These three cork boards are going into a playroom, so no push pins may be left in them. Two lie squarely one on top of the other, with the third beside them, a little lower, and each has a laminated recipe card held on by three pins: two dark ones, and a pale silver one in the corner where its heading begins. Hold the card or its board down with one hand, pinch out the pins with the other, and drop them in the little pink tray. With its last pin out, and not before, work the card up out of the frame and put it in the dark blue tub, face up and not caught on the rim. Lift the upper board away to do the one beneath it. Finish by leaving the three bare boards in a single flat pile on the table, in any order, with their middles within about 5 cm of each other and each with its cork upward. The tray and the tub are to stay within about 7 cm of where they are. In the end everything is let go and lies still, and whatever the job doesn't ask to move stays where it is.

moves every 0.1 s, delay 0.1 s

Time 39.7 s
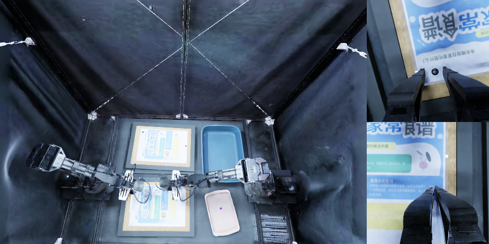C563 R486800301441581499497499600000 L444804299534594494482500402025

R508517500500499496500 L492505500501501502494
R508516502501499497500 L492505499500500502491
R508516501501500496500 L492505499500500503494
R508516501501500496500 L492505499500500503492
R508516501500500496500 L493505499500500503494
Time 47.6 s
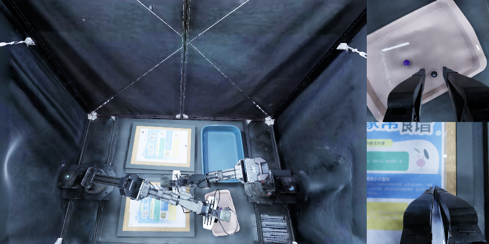C563 R486801302441581499498499600000 L556800264552584486474500404025

R506510500500499497500
R507510499500500496500
R507510499500500496500
R506510499500500497500
R506510500501500497500
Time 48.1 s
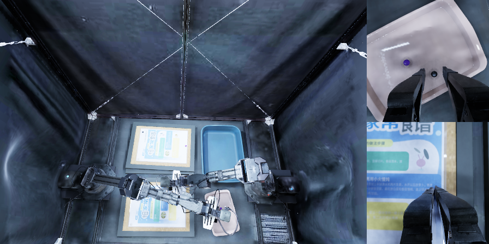C563 R486801302441581499498499600000 L556800264552584486474500404025

R507511500501500496500 L500494499
R506510500500499497500 L500487499
R506510500500499497500 L491476498
R506510500500500497500 L483465497
R506510500501500497500 L459467494500502502500
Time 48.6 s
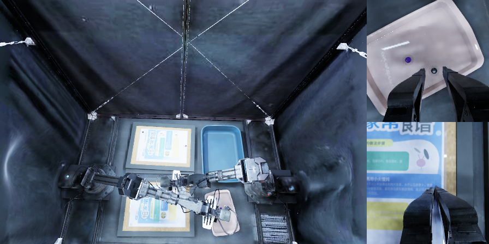C563 R486801302441581499497499600000 L554795264551585487474500403025

R506510500500500497500 L439476490501504505500
R506510500500500497500 L426490486502506507500
R506510500500500497500 L421498485502507508500
R506510500501500497500 L419505487502507508500
R506510500501500497500 L419506489502507508500
